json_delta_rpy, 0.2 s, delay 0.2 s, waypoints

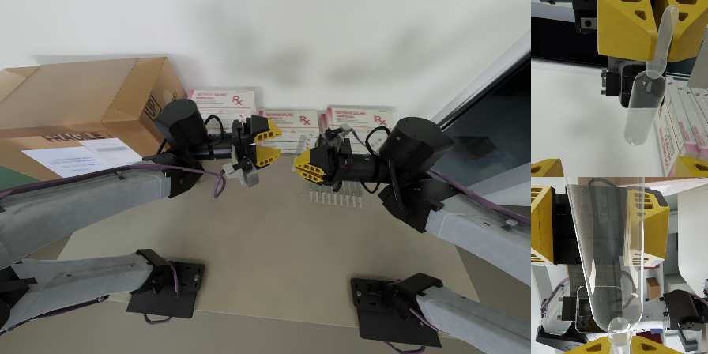R 243 -39 260, 7 100 -7, -9 -6 -99, 7. L 288 15 273, 15 -99 -2, -17 0 -99, 51. Camera 51 9 555, 47 7 -88, 8 -100 -4

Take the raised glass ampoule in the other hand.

{"right": {"position": {"x": -5.9, "y": -1.1, "z": 27.0}, "rotation": {"roll": 2.6, "pitch": -4.0, "yaw": 0.4}, "grip": 0.01}, "left": {"position": {"x": -8.6, "y": -12.2, "z": 9.2}, "rotation": {"roll": 0.6, "pitch": -8.4, "yaw": -6.4}, "grip": 0.53}}
